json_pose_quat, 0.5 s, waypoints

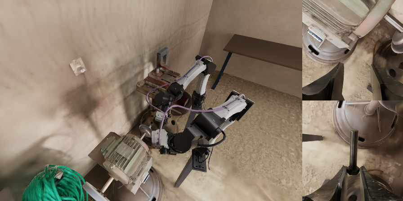R 254 136 1118, 13 69 -71, 99 -14 5, 14. L 235 334 1266, 79 4 -61, 24 -94 25, 30. Camera 223 581 1834, 14 -66 -73, -98 -21 0
{"right": {"position": [0.254, 0.136, 1.118], "rotation": [0.233, -0.692, -0.614, -0.300], "gripper": 0.014}, "left": {"position": [0.235, 0.334, 1.266], "rotation": [0.060, 0.882, 0.165, 0.437], "gripper": 0.030}}

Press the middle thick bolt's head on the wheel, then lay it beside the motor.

{"right": {"position": [0.223, 0.162, 1.139], "rotation": [0.252, -0.374, -0.794, -0.409], "gripper": 0.000}, "left": {"position": [0.191, 0.259, 1.228], "rotation": [0.142, 0.935, -0.030, 0.323], "gripper": 0.031}}
